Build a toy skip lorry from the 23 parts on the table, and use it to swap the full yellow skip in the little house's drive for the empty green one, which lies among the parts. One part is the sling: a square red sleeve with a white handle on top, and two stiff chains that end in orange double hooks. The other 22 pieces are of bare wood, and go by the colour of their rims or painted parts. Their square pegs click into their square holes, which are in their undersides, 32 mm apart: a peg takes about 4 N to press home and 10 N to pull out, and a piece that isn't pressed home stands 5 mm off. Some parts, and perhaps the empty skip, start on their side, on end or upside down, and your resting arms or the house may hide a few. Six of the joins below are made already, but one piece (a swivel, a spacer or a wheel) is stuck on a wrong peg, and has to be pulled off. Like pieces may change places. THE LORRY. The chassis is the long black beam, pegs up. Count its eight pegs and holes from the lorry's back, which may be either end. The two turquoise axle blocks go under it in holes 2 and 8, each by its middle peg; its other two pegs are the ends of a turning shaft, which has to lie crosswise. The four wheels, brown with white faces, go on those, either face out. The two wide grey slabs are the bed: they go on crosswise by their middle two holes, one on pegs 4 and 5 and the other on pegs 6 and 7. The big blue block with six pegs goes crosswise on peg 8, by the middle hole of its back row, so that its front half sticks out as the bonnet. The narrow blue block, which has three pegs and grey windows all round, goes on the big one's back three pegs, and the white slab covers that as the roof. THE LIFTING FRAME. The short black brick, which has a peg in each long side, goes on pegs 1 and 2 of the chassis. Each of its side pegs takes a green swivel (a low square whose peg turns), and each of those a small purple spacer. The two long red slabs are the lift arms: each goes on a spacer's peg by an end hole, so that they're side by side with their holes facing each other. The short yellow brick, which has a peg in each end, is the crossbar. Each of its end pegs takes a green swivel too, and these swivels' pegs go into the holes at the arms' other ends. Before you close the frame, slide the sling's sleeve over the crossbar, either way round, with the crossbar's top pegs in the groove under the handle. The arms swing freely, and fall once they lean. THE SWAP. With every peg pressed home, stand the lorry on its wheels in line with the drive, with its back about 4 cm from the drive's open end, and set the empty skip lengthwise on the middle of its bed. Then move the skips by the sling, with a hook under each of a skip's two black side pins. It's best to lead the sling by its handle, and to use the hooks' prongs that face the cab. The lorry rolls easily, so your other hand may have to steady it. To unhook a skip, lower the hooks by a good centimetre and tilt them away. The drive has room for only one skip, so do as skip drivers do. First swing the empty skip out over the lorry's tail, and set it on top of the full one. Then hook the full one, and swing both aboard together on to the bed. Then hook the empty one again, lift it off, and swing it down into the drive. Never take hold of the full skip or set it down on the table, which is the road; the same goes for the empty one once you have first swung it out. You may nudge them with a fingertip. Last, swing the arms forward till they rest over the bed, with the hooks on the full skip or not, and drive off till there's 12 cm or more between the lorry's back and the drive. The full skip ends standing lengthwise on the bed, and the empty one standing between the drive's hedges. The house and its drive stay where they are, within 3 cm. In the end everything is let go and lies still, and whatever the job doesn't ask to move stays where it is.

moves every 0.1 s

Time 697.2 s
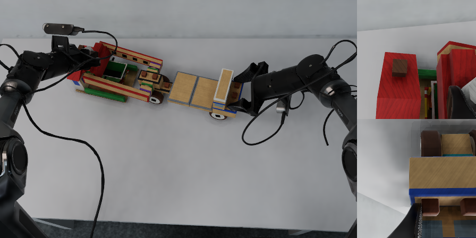C565 R527687352432571520471499404077 L431679383531569566595484472021

L501493501499501496490
L503491500
L504489500501501501490
L504487500
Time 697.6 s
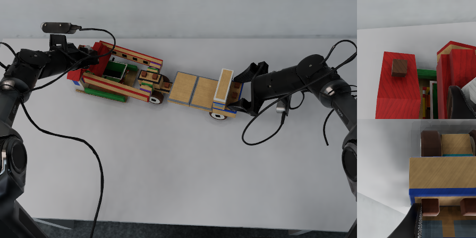C565 R527687352432571520471499404077 L431678383533569565594481473021

L505485499
L506483499
L506482499501501499490
L505483499500501498490
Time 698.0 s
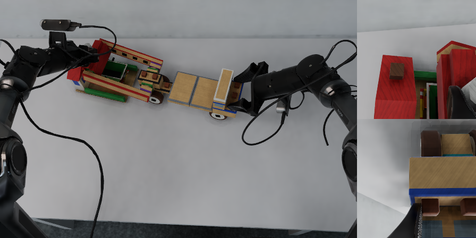C565 R527687352432571520471499404077 L432676383533569565594481473021

L505483499500501496490
L505486499500501497490
L504488499
L504489499
